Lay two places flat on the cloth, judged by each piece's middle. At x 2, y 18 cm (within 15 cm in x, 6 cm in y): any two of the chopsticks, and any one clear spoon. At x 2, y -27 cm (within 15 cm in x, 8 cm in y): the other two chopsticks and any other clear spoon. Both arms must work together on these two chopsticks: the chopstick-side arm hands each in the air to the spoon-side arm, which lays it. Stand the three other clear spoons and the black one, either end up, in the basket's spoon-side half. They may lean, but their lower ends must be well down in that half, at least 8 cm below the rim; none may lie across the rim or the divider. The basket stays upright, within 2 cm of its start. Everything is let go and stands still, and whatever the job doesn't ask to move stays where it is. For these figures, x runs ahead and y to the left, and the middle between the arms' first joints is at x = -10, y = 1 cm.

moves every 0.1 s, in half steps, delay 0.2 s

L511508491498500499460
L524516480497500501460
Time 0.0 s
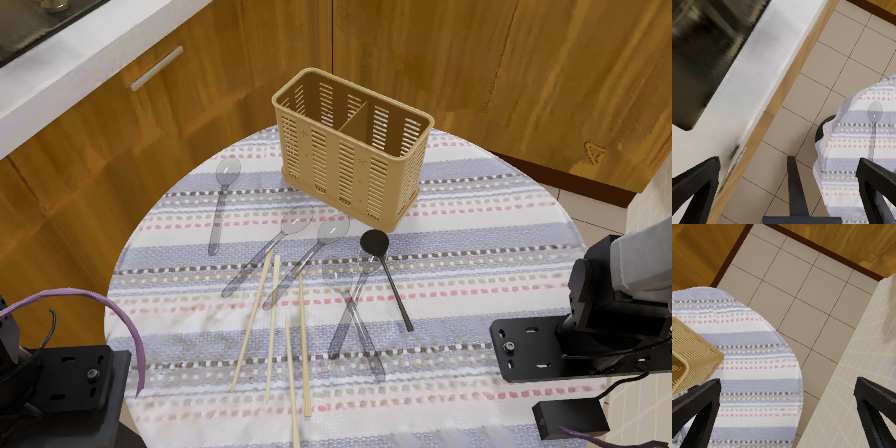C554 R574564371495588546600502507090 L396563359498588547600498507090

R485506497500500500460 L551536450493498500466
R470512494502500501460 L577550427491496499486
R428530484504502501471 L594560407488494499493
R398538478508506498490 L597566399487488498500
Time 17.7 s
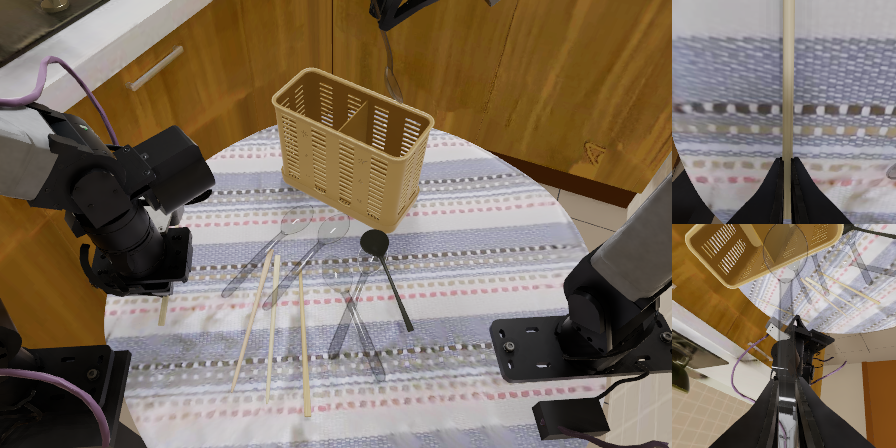C554 R508560349447584493545522413011 L444638323500600508600499508004

R499502504
R499502504
R498502503
R498502503
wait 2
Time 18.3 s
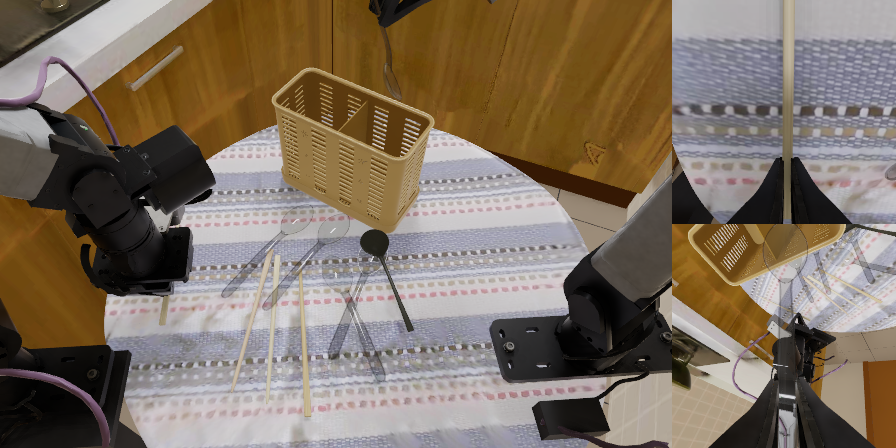C554 R508560349446584494545522413011 L444638323500600508600499508004

hold
hold
hold
R505518506493500503490 L498498499499500502514
R510534510490500508490 L498496499499500502511
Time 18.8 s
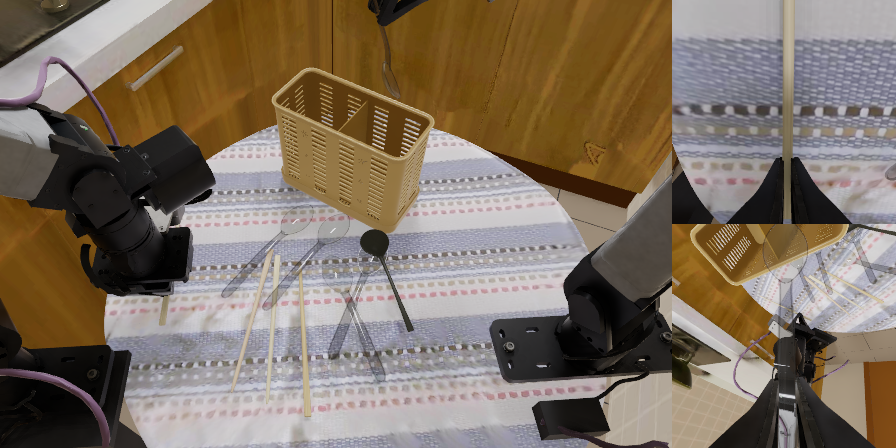C554 R508560349446584494545522413011 L444638323500600508600499508004

R521562519483500515490 L498482499500500500508
R525576524480496522490 L500468500
R523576526481494528490 L525442505500522500520
R521572526480492532490 L553420515501544498520
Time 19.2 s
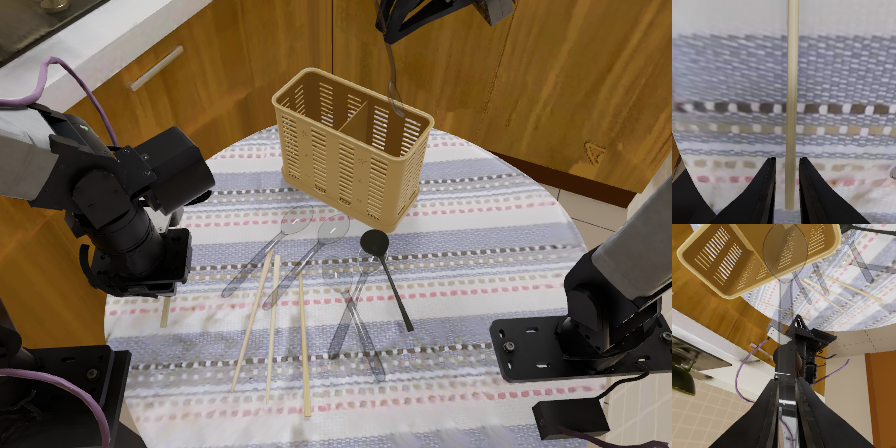C554 R512570353443581487540514410011 L443637322499600507600501508015

R516576526479490534490 L586430520502574497511
R517584529476490535490 L599456515500594500500
R518584527476490535490 L590494507498598503500
R518582523476490535490 L585510508499592502500
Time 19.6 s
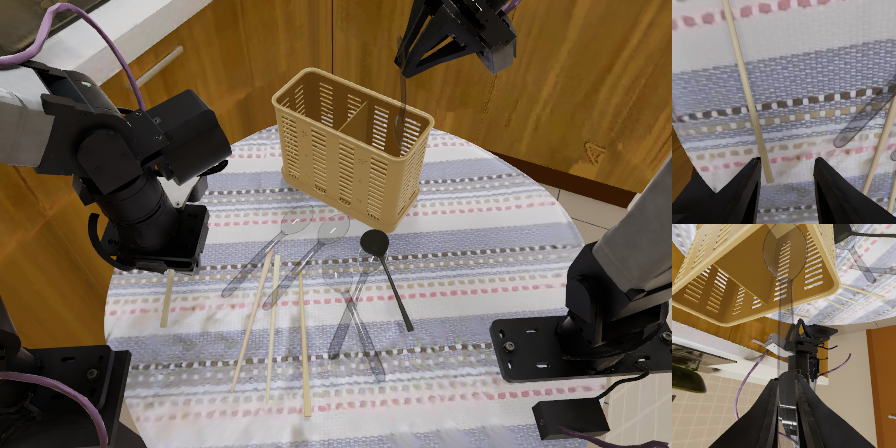C554 R517583358433571478538507408011 L455627326503600508598499480035

R516566516481492531490 L562520509502566497500
R513552509483492527490 L548526511505542493500
R503522499491494520490 L534516511506524492500
R498504492494496515490 L526506508506514492500
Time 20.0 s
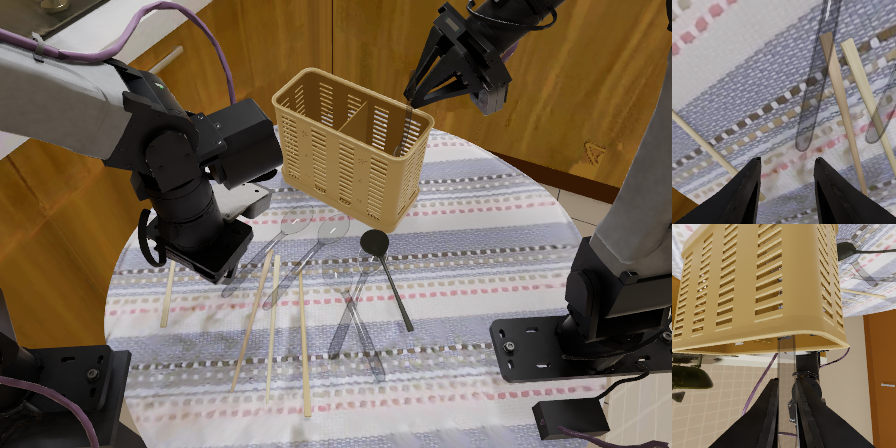C554 R521596364425559469539501408011 L462632327501600504585501447035

R496494485493496510516 L519500504505508493500
R497496483493498507516 L515498503502506494500
R508482488497498505513 L512498501501504496500
R520468492502498504500 L512498501
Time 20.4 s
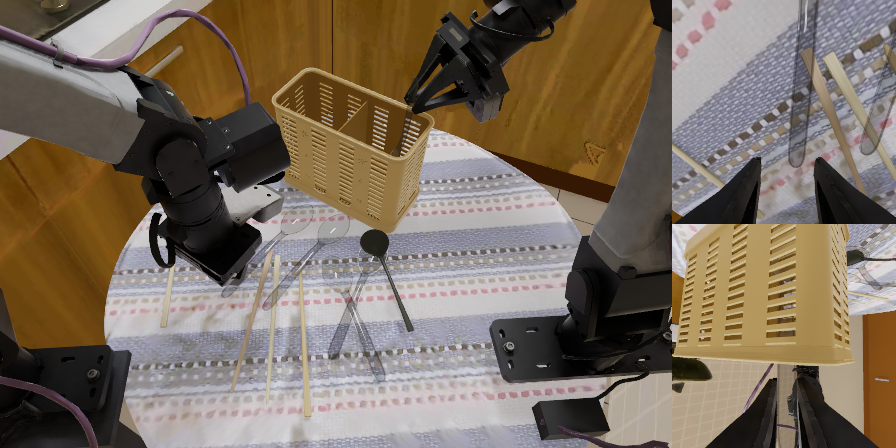C554 R521597365423556469540504409025 L464633328503600505583501444035

R534448482530494502515 L510498500
R545432470558486497515 L507498500
R520458419586470484508 L504498501
R489504378600458472500
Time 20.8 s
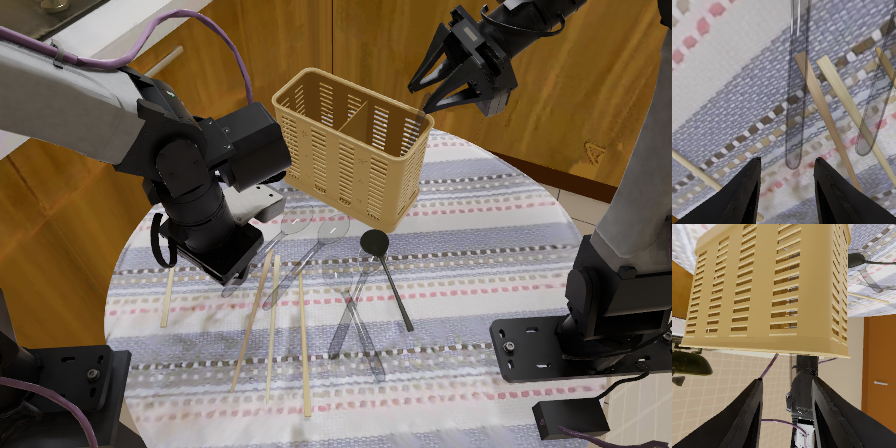C554 R525592365422558476541517410040 L465633328504600505582500442035

R465554357603448460500
R460570372608448453500
R465580403606454449500
R466582423601460449500
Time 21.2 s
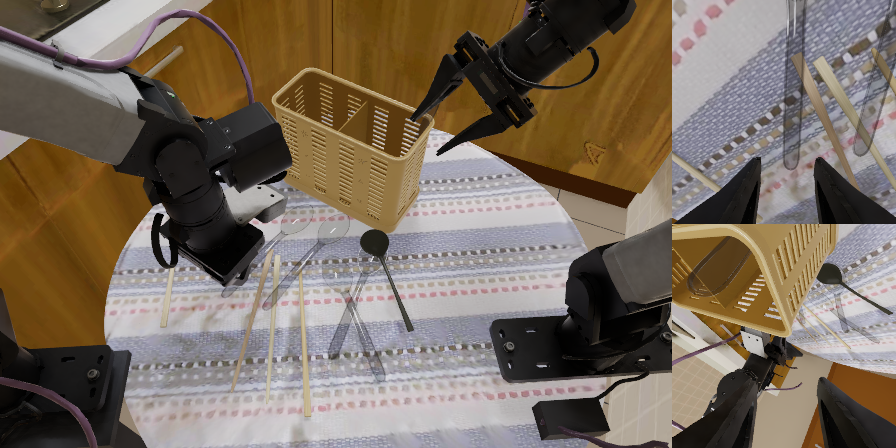C554 R521595337437577490568549445040 L465633328505600505582499442035

R467586438595468447500
R469588447594474448500
R468592448594478448500
R465594449594478448500
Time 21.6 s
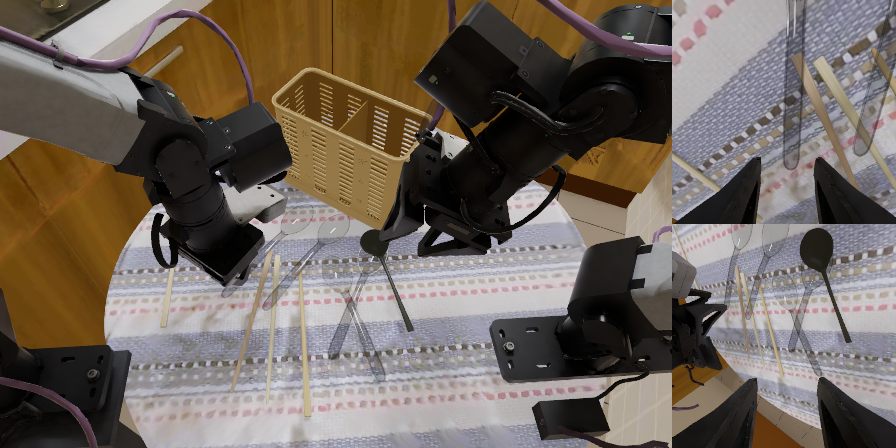C554 R515609313458591506591542502040 L465633328505600505582499442035

R466586462583482458500
R461568473570484473500
R459540493547494496500
R468532507531500507500
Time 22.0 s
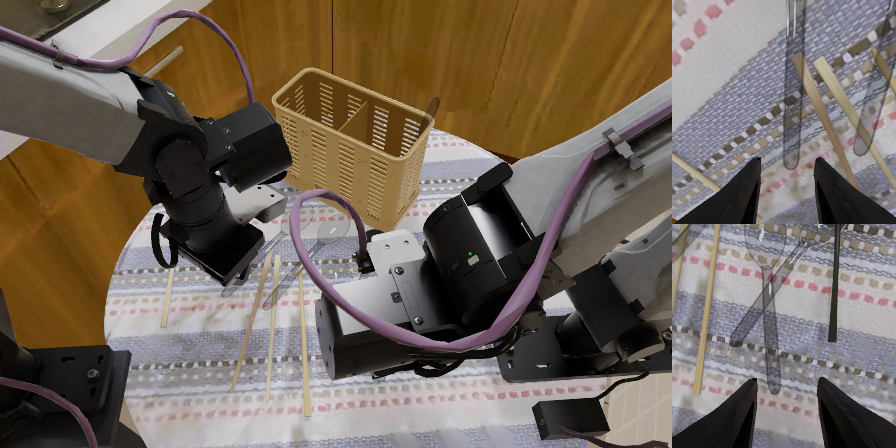C554 R513629300486592535594501533040 L465633328505600505582499442035

R481514516520502509500
R490502518516502509500
R499498519515500503500
R505500518514500500500
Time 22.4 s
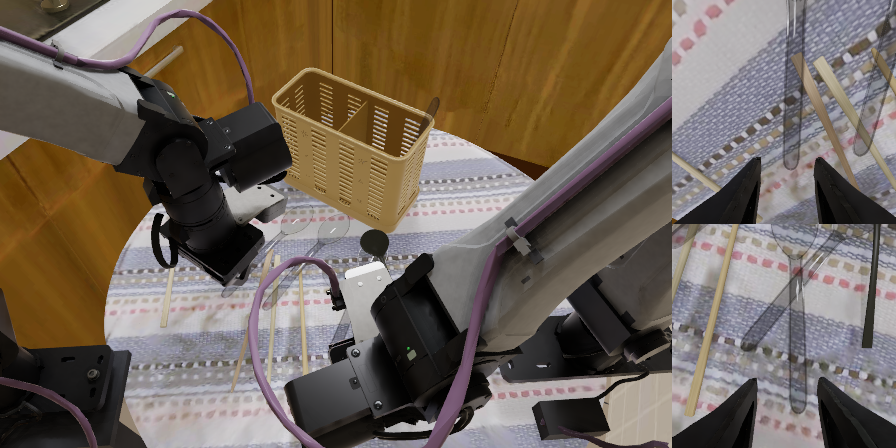C554 R508634299484589542594502533040 L465633328505600505582499442035

R509500518514500497500
R509500518514500497500
R510500517511500498500
R509500511509500497500
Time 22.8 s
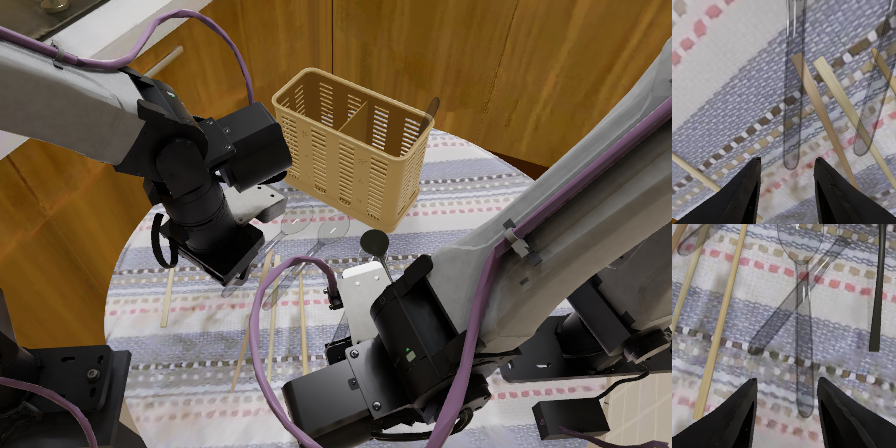C554 R508634300483588544594502533040 L465633328505600505582499442035

R507500507
R505498503
hold
hold
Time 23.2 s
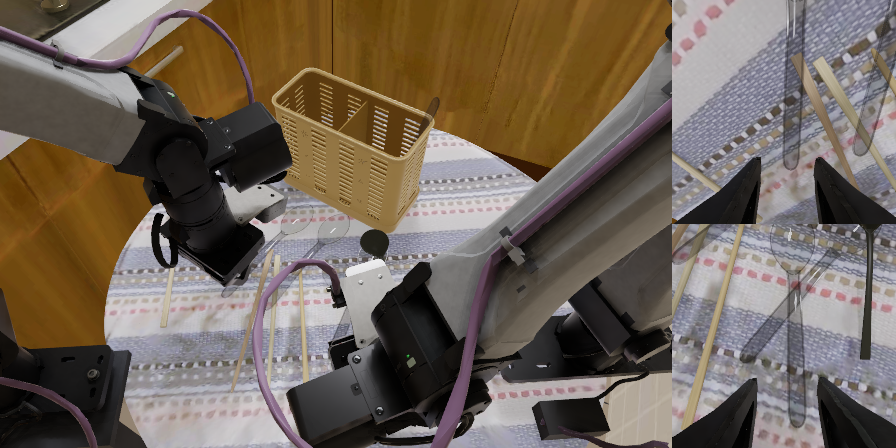C554 R509634301483586548594500533040 L465633328505600505582499442035

hold
hold
R497498498
R497498498
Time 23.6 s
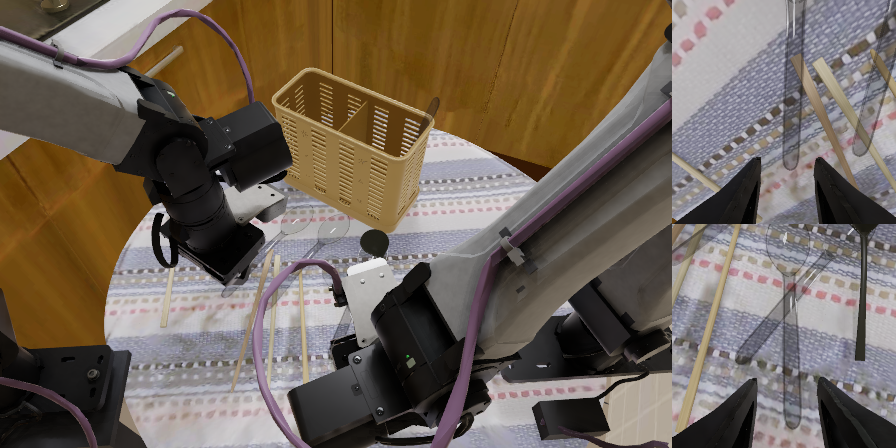C554 R509634301484586549594499533040 L465633328505600506582499442035

R497500498
R497498498
R497498498
R497498498
R497500498
R497500498
R497500498
R497498498
R497498498
R501508506497498501500 L501510503500504500500
R506518512497496501500 L501518506500506500500
R508530513 L502530504
R510538510 L501540503
R505536503 L497540501
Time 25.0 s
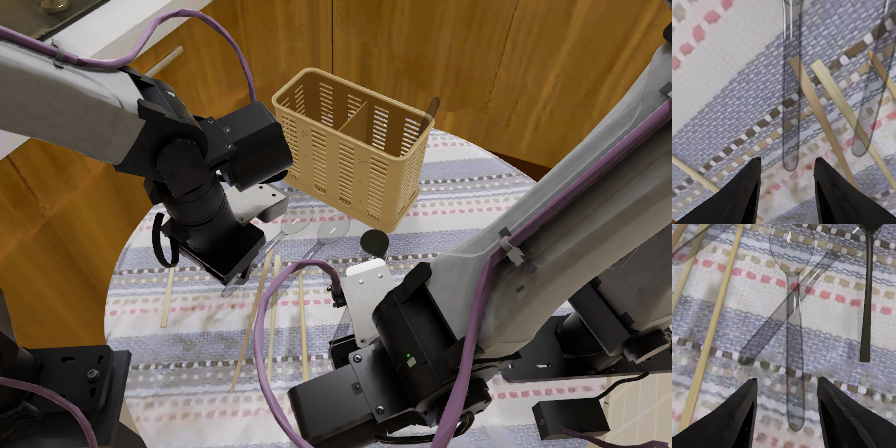C554 R509635302483586548594500534040 L466633328505600506580499441035

R504536501 L492536497
R508530503 L492530497
R509522504 L492528497
R509516504 L491526496
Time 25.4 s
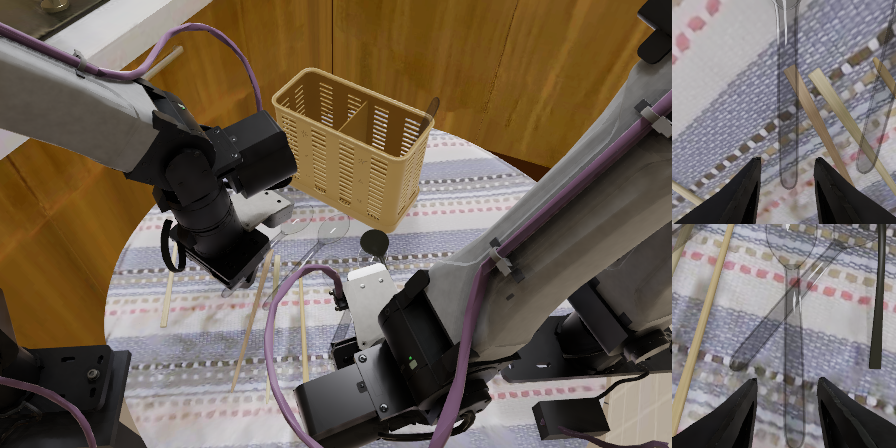C554 R509638302481586547594501534040 L467636329506600506580499440035

R514514505501498496500 L489522495
R515514506502498494500 L489520495
R515514506502498494500 L487520494
R514512505502498494500 L487520494
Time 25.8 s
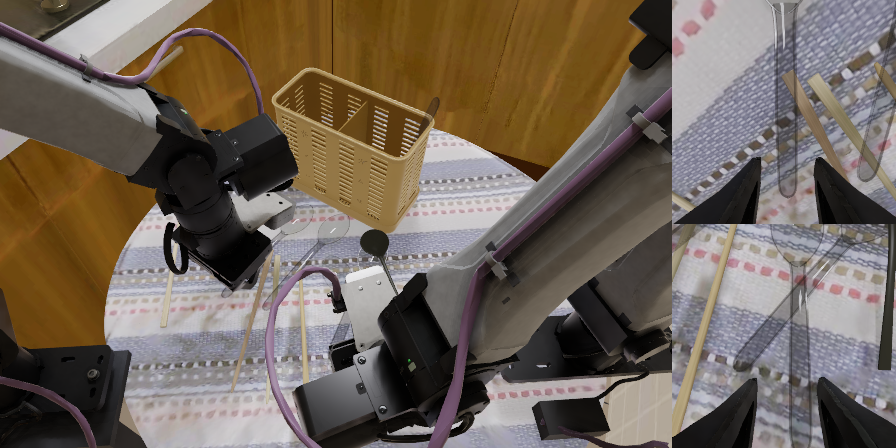C554 R508639302480586547594502534040 L467637329507600507580499440035

R512510504 L487516494
R512510504 L495508497
R510510502 L498504499
R512510504 L498504499
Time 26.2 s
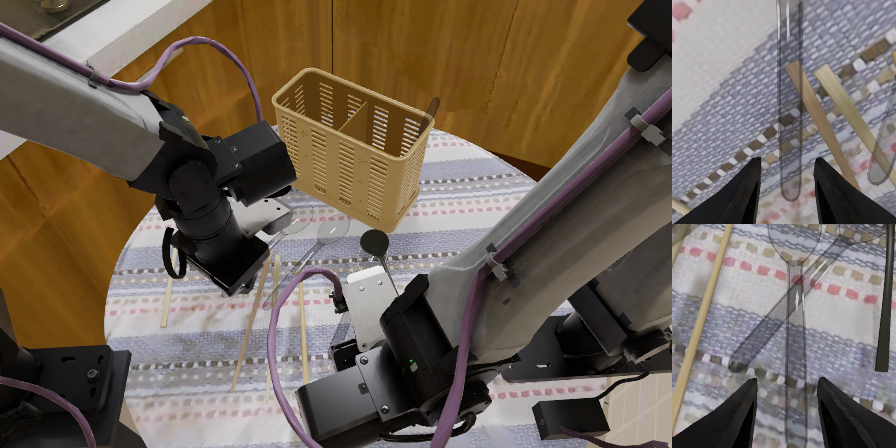C554 R509639302480586547594502535040 L466639328505600506580499440035

R512508504499500494460 L498506499500500500466
R512504504499500494460 L498506499500500500466
R507504500498500496483 L497506498500500500487
R506504499498500496490 L497506498499500502490
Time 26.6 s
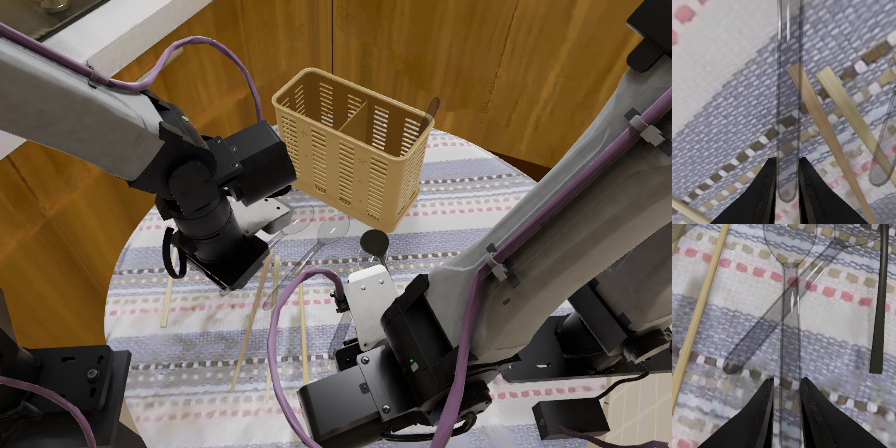C554 R509639303481586548593501535011 L466639329505600506580500440011

R506504499498500496490 L495486494499500502490
R506504499498500496490 L496466492499500502490
R502484497497500501490 L482440477498482499490
R496464495498500503490 L470414462498466499490
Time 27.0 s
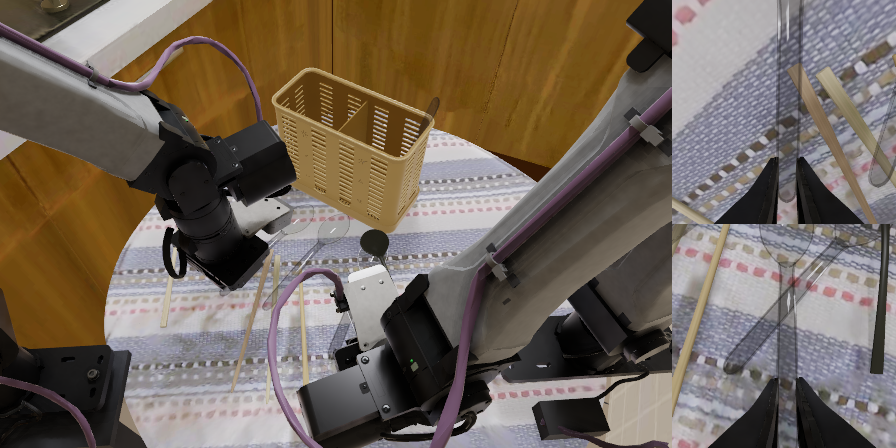C554 R509639303481586548593501536011 L466639328505600506580500440011

R497418498492506512490 L465424459501434498490
R493372503486514520490 L456452458498408503490
R490332508475526536490 L449486462495396507490
R499320516465536544490 L443504466497392508490
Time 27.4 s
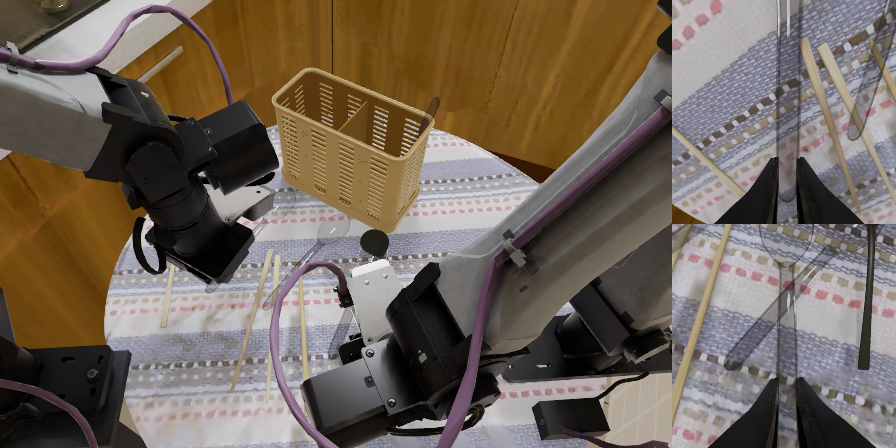C554 R509631302478586546594505534011 L463628323507599507591496459011

R513324524458542544490 L455528476500416507490
R520328524453544540490 L474544489504442505490
R519334533444546542490 L487546501506466502490
R519338543436546546490 L498542506507480500490
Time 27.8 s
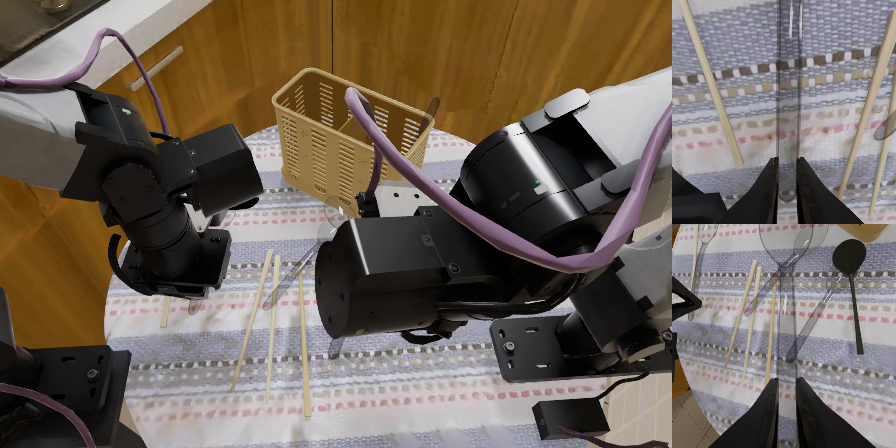C554 R507602306463586534593536511011 L456632317500600505600500499011

R520352565427548549490 L508520510509488497490
R519362574420544552490 L509506511508492496490
R512380584414538554490 L508498510507494497490
R504390586411528558490 L500498507507496500490
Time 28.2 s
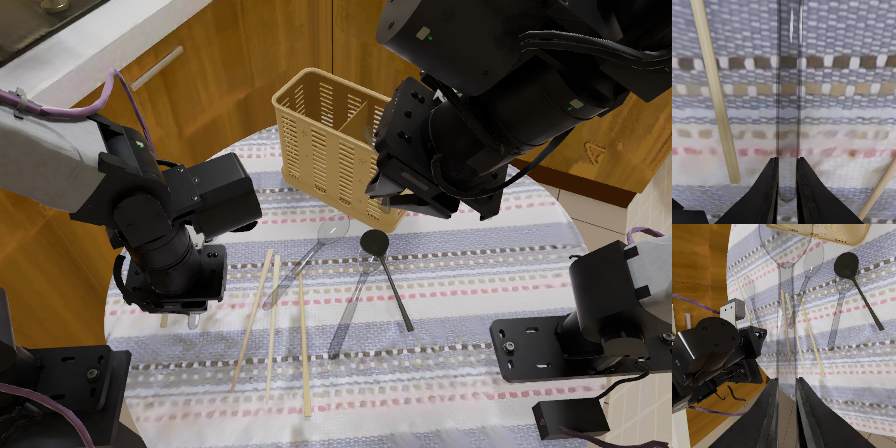C554 R510578322450584523575555463011 L455638317500600505600500506011

R495404581414516557490 L498498503506496502490
R484416579417508557490 L495498504505496503490
R480426547436500550490 L498498503
R484430520455496544490 L496498502
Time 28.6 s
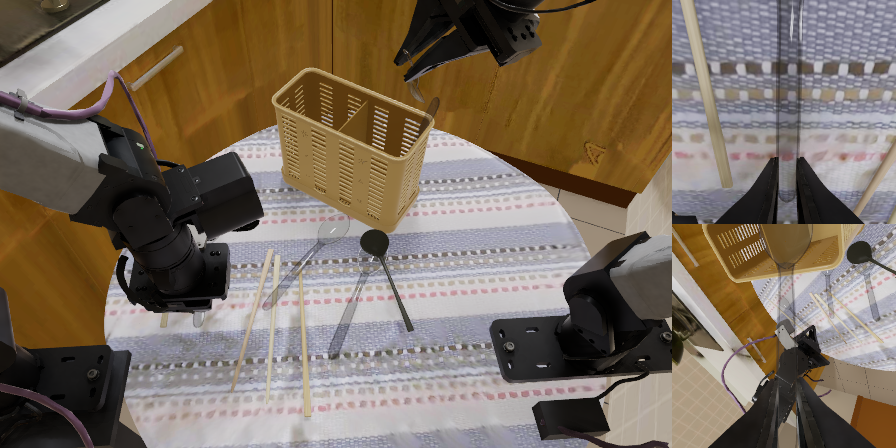C554 R513567346437577504547542422011 L456638317500600507600499508011

R485438487477492533490
R488448479490492525490
R489460478497492518490
R491466484501494513490
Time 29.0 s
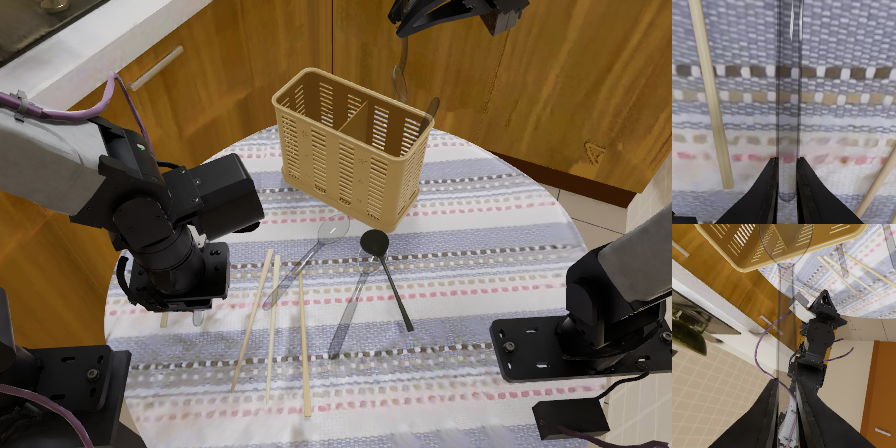C554 R512562350427568490540531414011 L456638318500600508600500509011

R492468490504494512490
R493468493505496511490
R493474495505496511490
R496484495503498507490
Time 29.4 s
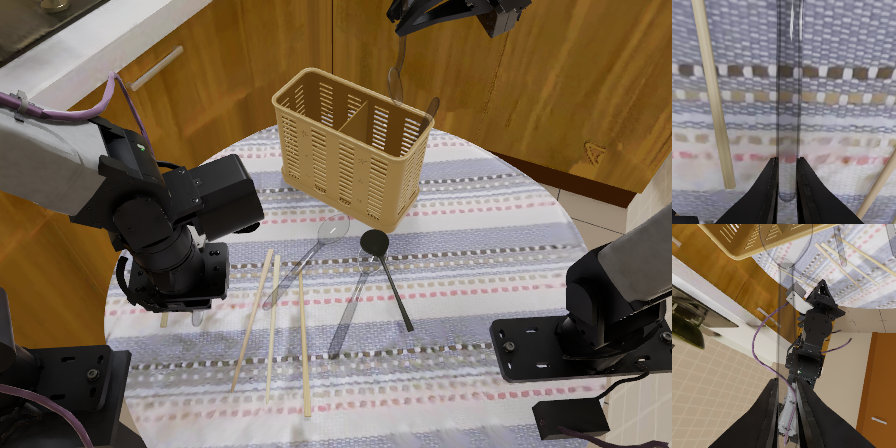C554 R511560349425565489541532414011 L455638318499600508600500509011

R498492496
R499494497
R501496498
R501496498
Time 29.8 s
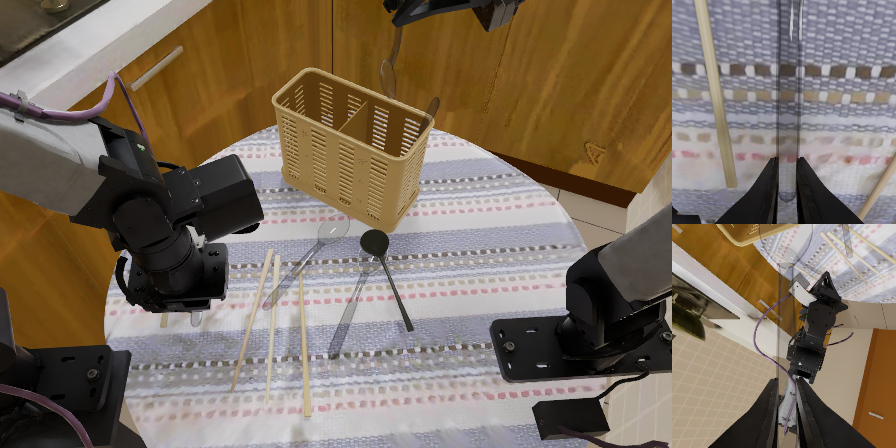C554 R511559348423563488541533415011 L455638318499600508600501509011

L503498502
hold
hold
hold
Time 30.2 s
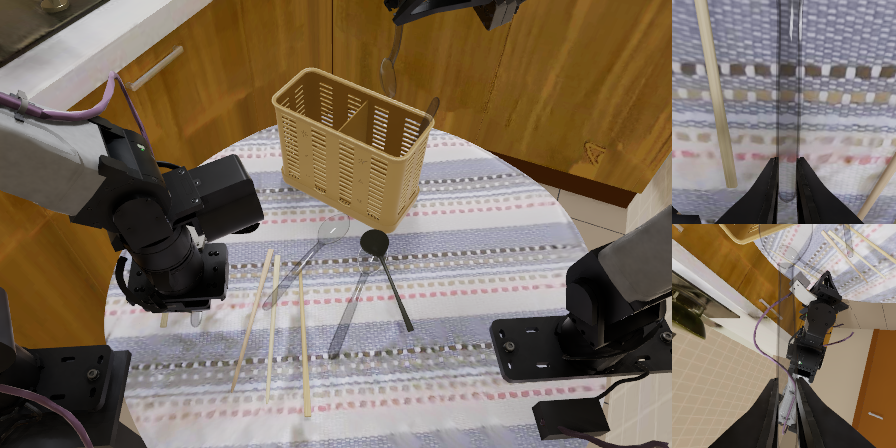C554 R511558348423563488541534415011 L455638318499600508600501509011

hold
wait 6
R500518510494500498490 L501500498498502499514
R499534519488500499490 L501498498500502500511
R496564534477500498490 L501484498500502500508
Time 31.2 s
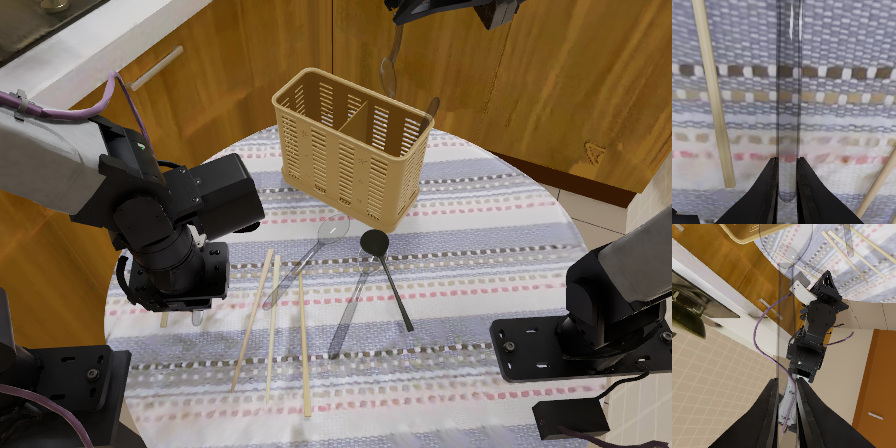C554 R511558348423563488541534415011 L455638318499600508600500509012

R494592544465500498490 L501472498
R491608548460498499490 L482442512498500499509
R493608546458496500490 L458422522500500500510
R492602543460496501490 L416422544498500503506
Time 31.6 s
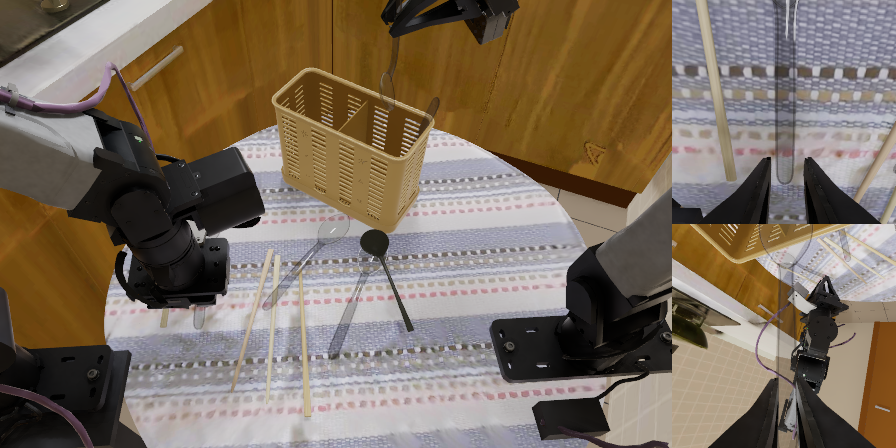C554 R511568355424563481539521410011 L456634318500600509600499508025

R492600540460496501490 L385436554495502507500
R494600537460496501490 L364454559493508510500
R494596537460496501490 L366458556492516509500
R494576533467498502490 L385458554491522506500
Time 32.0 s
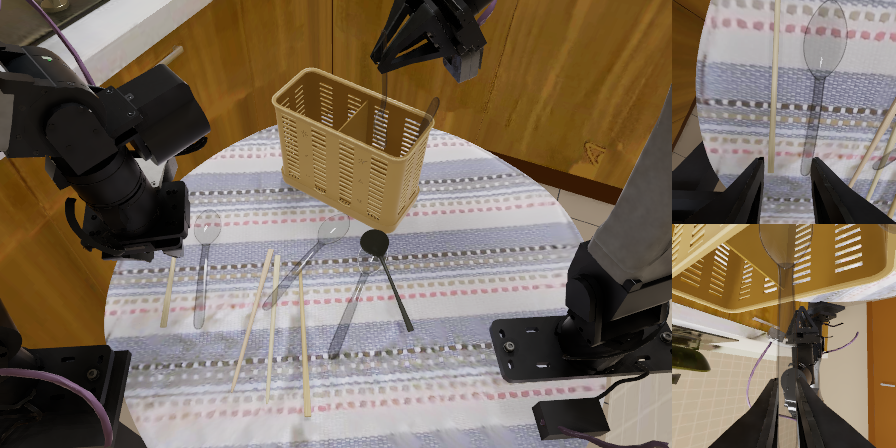C554 R510585363426559469540502408011 L441621330501599511599497517031

R494560523470498501490 L399458554493524503500
R497530505479498502490 L431472540494524501500
R499512494483498503490 L454486524493522500500
R502504487484500501516 L483498507494520498500
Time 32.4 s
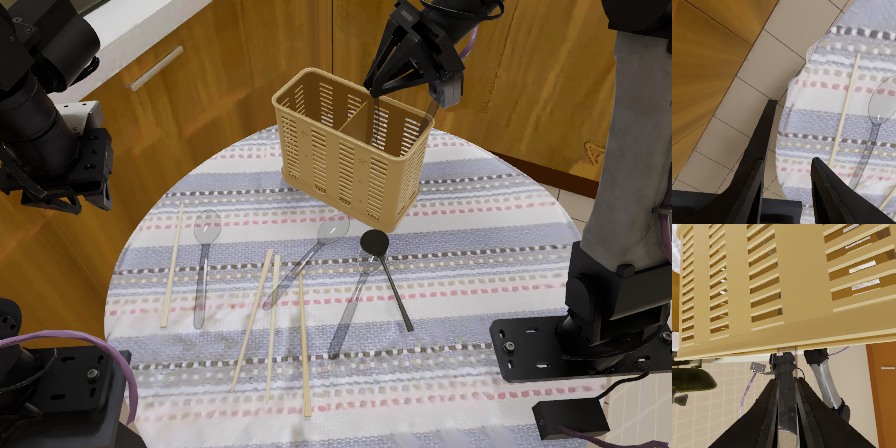C554 R508596370426556462541492409011 L421613341498599511598500517031

R503504485484500501516 L496502502495514497500
R511494491490500500513 L502502501498508496500
R519482496496500502500 L503502502498504496500
R528456495519498494513 L502502504
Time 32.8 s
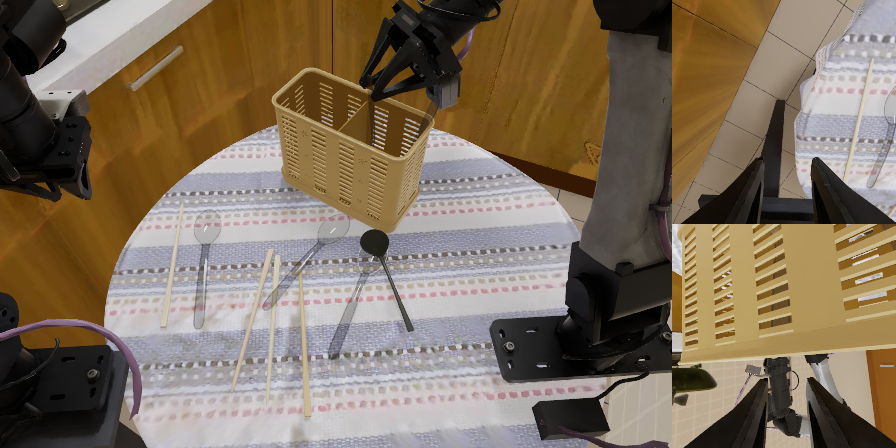C554 R509596370426555461541491409025 L419613341499600508600501509031

R532436488541494487513 L502502504
R497448442557488467507 L502502504
R458472403566484451500 L502502504
R426518375564482435500 L502500504
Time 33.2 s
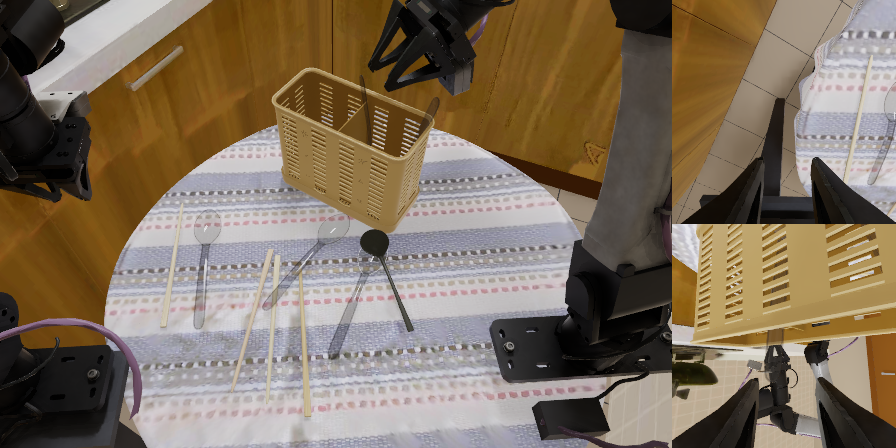C554 R512588370428562471541506409038 L419613341500600507600500508031

R419550388564486425500 L501500506
R435588428569494419500 L501500506
R450612456575500413500
R474640485579500411500
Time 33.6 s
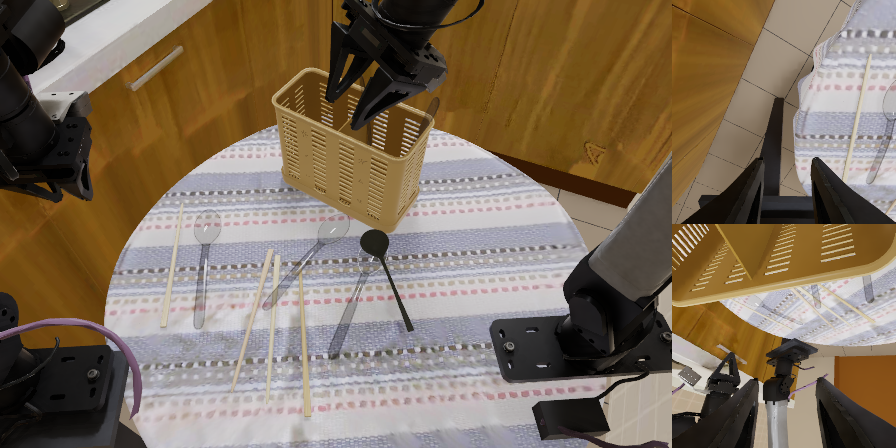C554 R497589342456588482565517426038 L419613341500600507600499508031

R489660505577498410500
R506668523573496412500
R514660529570492420500
R516628530558492441500
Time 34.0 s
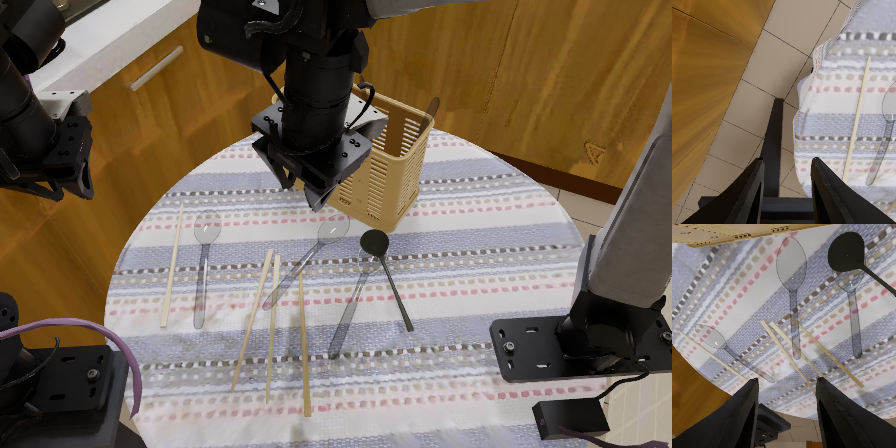C554 R489612333498600509579507439038 L420613342500600508600499508031

R512600532547494460500
R508566535534498480500
R506550531525500488500
R508540523519500494500
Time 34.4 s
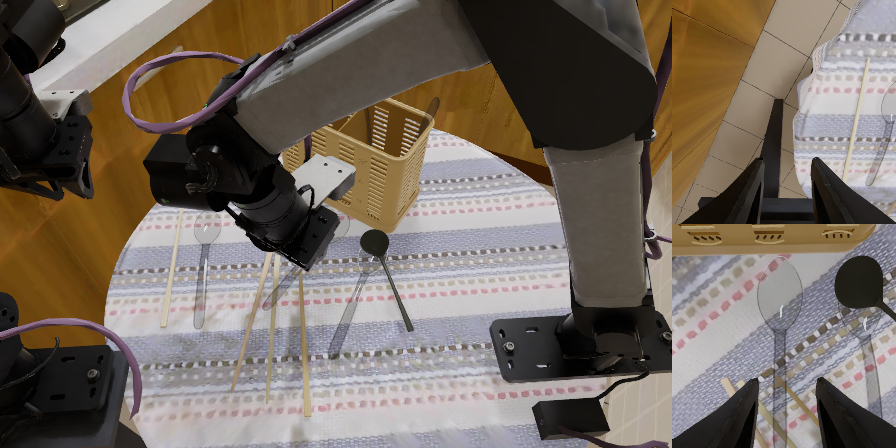C554 R491632334522594527583497444038 L420613342500600508600499508031

R513536516517500493500
R518536513514500490500
R519536511512500489500
R521528508512500489500
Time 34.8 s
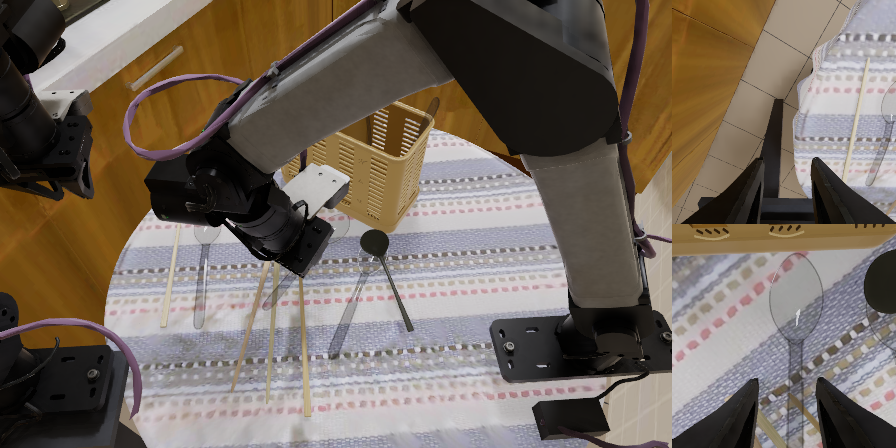C554 R489636336520593530582501443038 L420613342500600508600499508031

R523520509511500488500
R524514507511500488500
R524514507511498488500
R524514507511498488500
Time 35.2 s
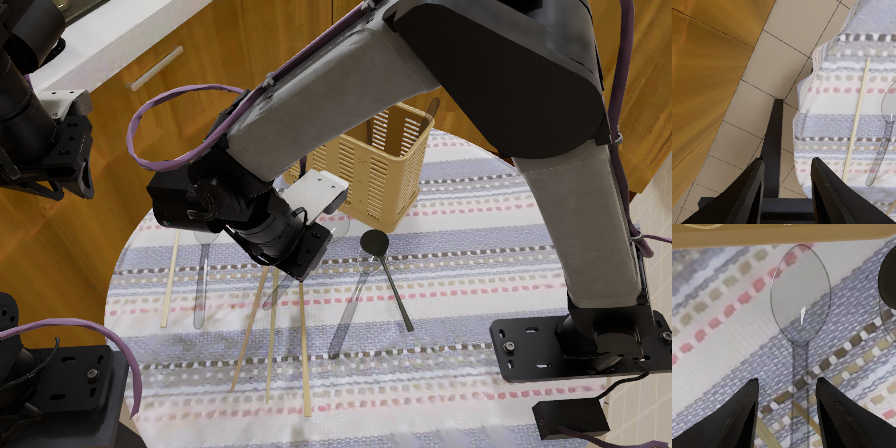C554 R489638336520593531582501443038 L420613342500600508600499508031

R524514507511498488500
R521512508510500490500
R514506505507500493500
R512506504503500495500
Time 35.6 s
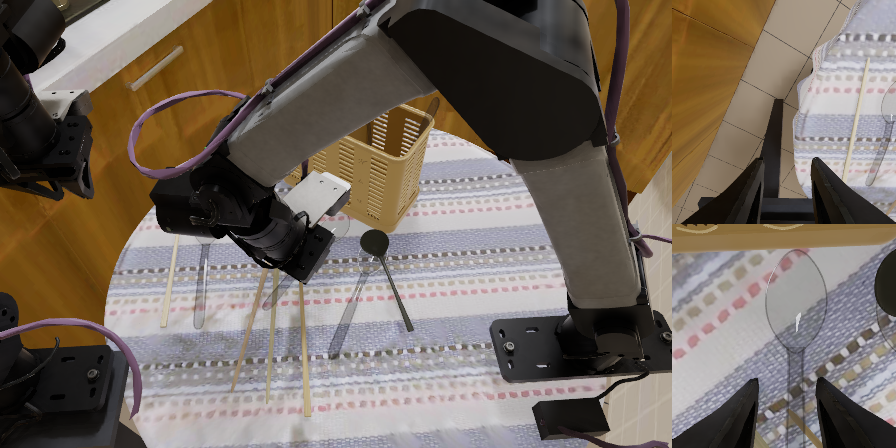C554 R490639336522591534582501443038 L420613342500600508600499508031

R510506502
R510506500
R508506498
R506506499
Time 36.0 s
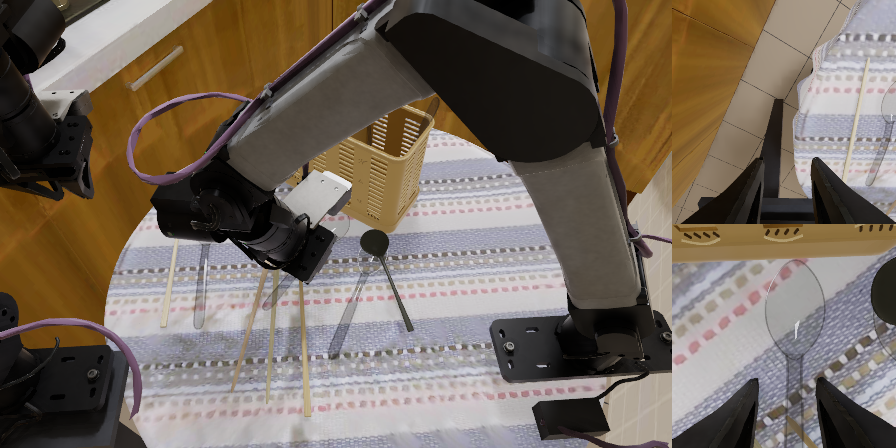C554 R491639337524590536583501444038 L420613342500600508600499508031

R504506498
R505506496
R504504498497502498462
R504504498497502498462
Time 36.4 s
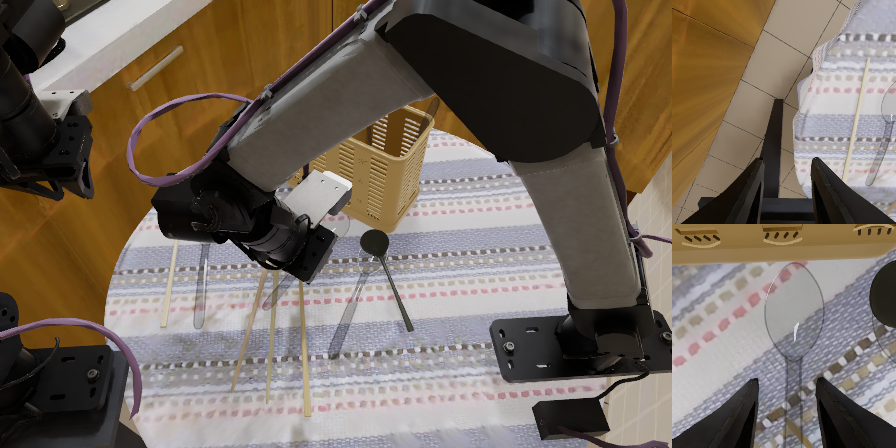C554 R491639337524590537583501444038 L420613342500600508600499508031

R502504497496502499484
R501504496496500499491
R501504496496500499491
R501504496496500499491
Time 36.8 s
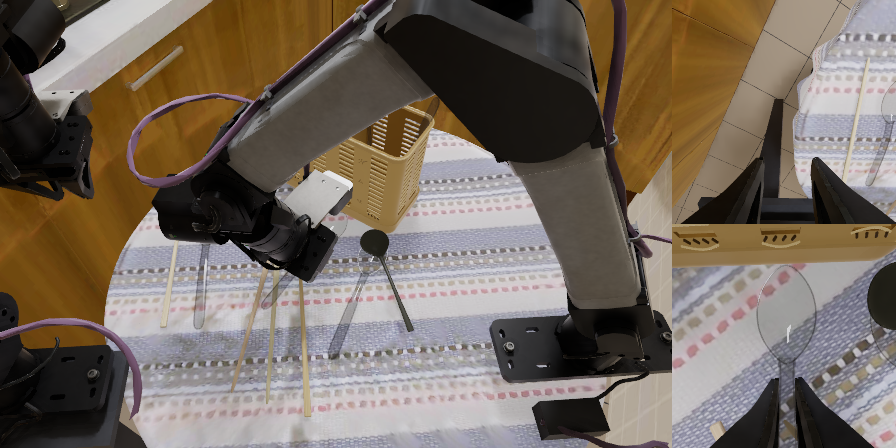C554 R491639338524590537583501444010 L420613342500600508600499508031

R496486492497500501491
R492470490499498502491
R486440461499492502491
R476412432498484503491
R495410392498472506491 L512502489499502502500
R521414368495466511491 L525506478497502501500
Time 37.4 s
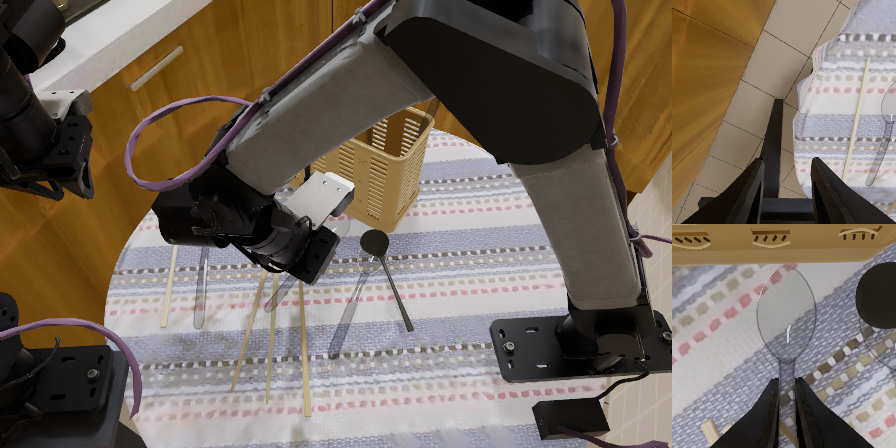C554 R492638333527589537585497447010 L420613342500600508600499508031

R565434367494464508491 L560514449493502500500
R589452375494462505491 L584522422487500501500
R611466438494462505491 L603526401484498501500
R619472493492462509491 L608526393482490502500
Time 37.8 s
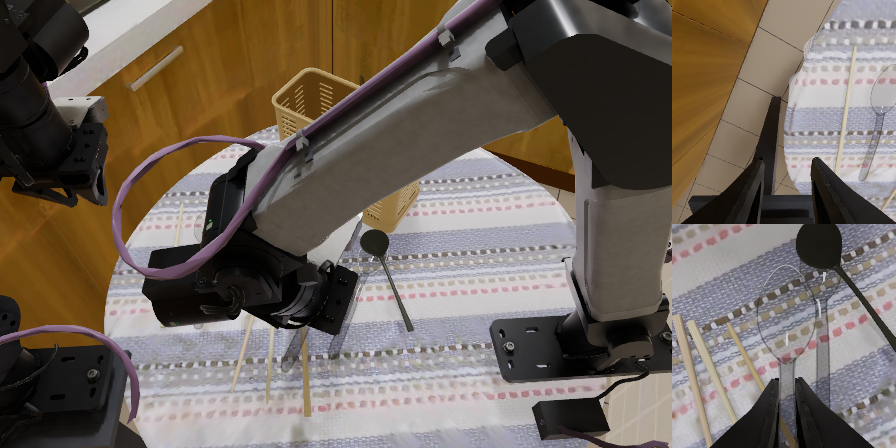C554 R501629312517589542595497467010 L429615337501600505600499502031

R613478554492468512491 L612528391482486502500
R593482584494468513491 L614532389481482504500
R577488602496466512491 L614534392481480504500
R571490612500460510491 L621530399483478500500
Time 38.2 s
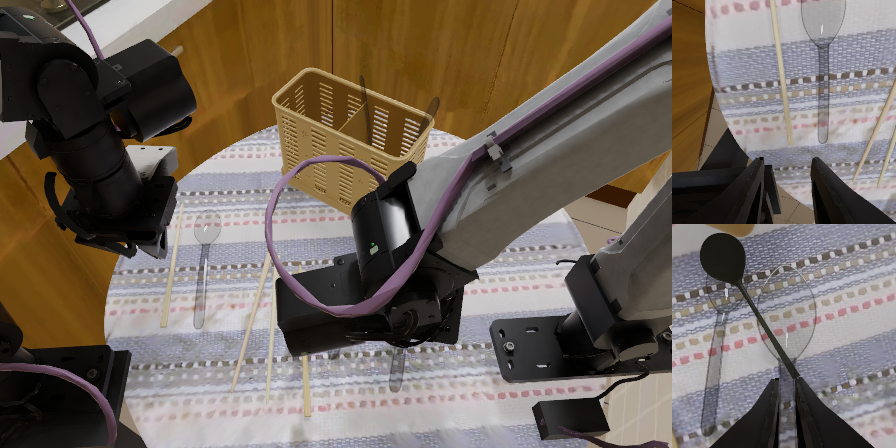C554 R526628316512591540598496480010 L449619319499600496600500494031

R564488615504456508491 L630524407486478495500
R558486613507452507491 L639522409486480493500
R544494601507450505491 L613536425487484494500
R532502590507448505491 L589550442489486495500
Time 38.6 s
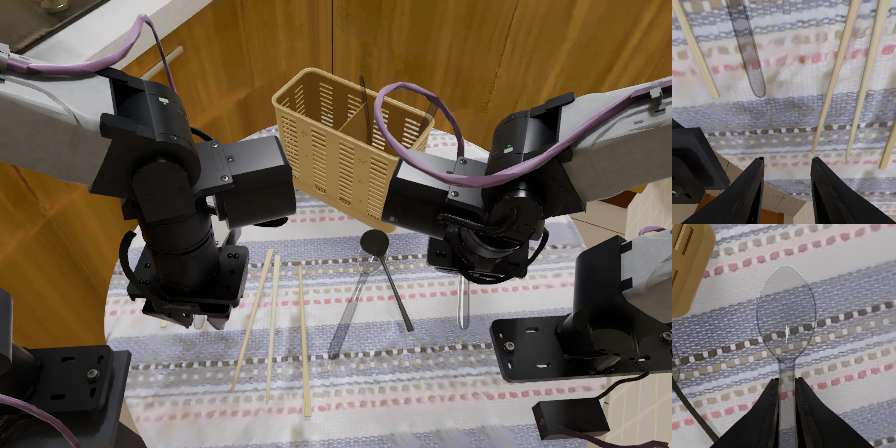C554 R544630334509592539599497484010 L468625302497599487600503496031

R500520566507450507491 L549554468493488495500
R474532548510456510491 L529550486498490496500
R459528535514464512491 L518538495499494494500
R456518535516476516491 L504536498
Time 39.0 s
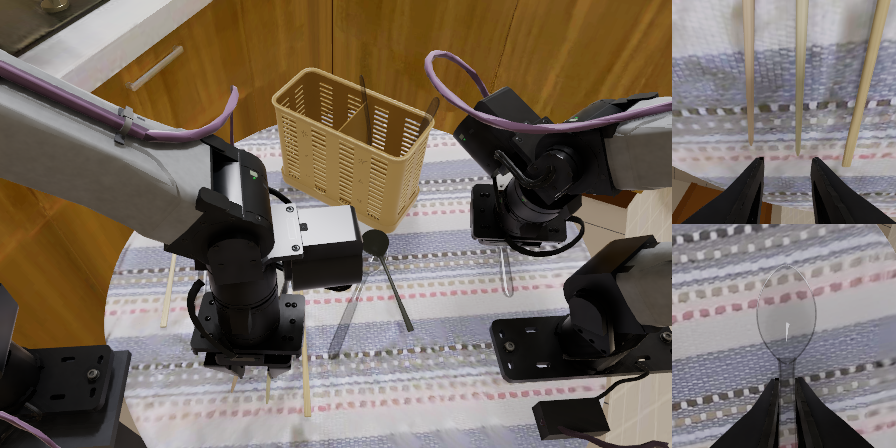C554 R554636341507593536600494496010 L479633295499598482600501501031

R457496538517484517491 L495532497
R463492528513488516491 L492530497
R472492519508492513491 L492522497
R500500500500500500491 L500500500500500500500
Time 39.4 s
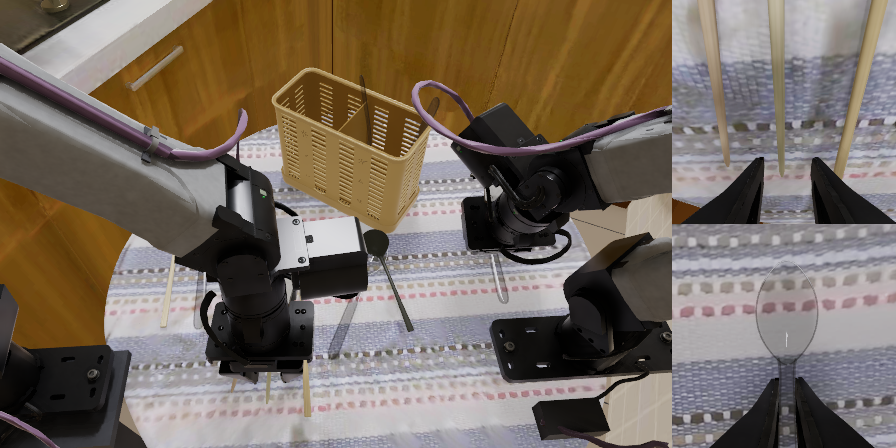C554 R552639344504592540600494503010 L480637295502598483600499502031

R500500500 L500500500
R499498497
R499496497
R501494496
